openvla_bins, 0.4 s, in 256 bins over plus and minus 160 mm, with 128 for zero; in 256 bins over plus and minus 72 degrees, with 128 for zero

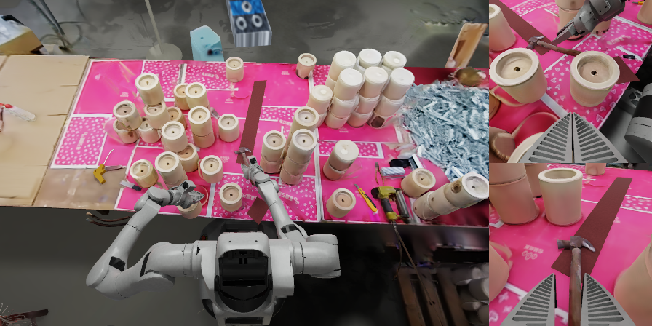R 13 8 1644, -23 -27 94, 95 -27 16, 42. L -218 169 1440, 47 8 88, 59 71 -38, 0. Camera 1525, 0 -47 -88

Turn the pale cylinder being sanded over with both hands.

142 163 97 136 120 119 179 140 115 133 128 132 136 0
